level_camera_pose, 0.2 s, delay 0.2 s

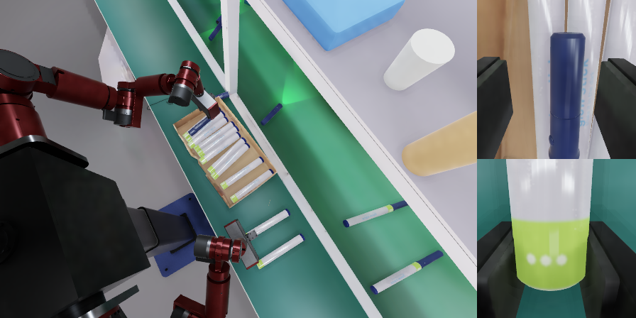R 36 919 -35, 11 99 7, 50 1 -87, 25. L -120 849 464, 5 100 5, 69 0 -72, 39. Camera 940, 2 96 29, 100 -2 0
R509730241511599507550501413025 L470712366505600505569500428039

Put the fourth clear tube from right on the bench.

R509730241511599507550501413014 L470712366505600505569500428038
